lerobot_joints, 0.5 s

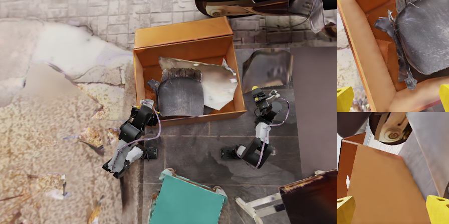R joints -31 82 34 27 -43 53, 376 -408 167, 94 23 -26, -14 -43 -89, 74. L joints -33 70 101 -88 -16 -11, 223 219 348, 60 -5 -80, -26 -96 -13, 89. Camera 13 11 1443, 18 8 -98, 1 -100 -8
{"right_j1.pos": -31.3, "right_j2.pos": 81.6, "right_j3.pos": 33.9, "right_j4.pos": 26.6, "right_j5.pos": -43.2, "right_j6.pos": 52.5, "right_grip.pos": 78, "left_j1.pos": -33.0, "left_j2.pos": 70.2, "left_j3.pos": 101.0, "left_j4.pos": -87.5, "left_j5.pos": -16.1, "left_j6.pos": -10.7, "left_grip.pos": 95}

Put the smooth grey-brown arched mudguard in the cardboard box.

{"right_j1.pos": -36.0, "right_j2.pos": 92.3, "right_j3.pos": 24.4, "right_j4.pos": 57.6, "right_j5.pos": -34.3, "right_j6.pos": 67.7, "right_grip.pos": 79, "left_j1.pos": -33.0, "left_j2.pos": 70.2, "left_j3.pos": 101.0, "left_j4.pos": -87.5, "left_j5.pos": -16.1, "left_j6.pos": -10.7, "left_grip.pos": 95}
